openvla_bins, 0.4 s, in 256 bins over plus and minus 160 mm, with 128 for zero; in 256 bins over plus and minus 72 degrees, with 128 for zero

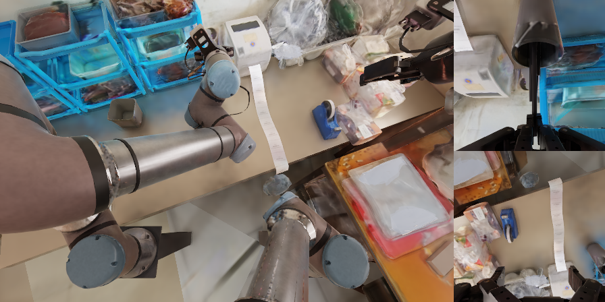R 341 -158 414, -3 -11 99, -100 3 -2, 87. L -52 -365 661, -15 -67 73, -99 16 -6, 6. Camera 746, 0 -38 -93

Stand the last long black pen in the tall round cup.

128 128 128 128 128 128 255 128 139 155 128 128 128 6
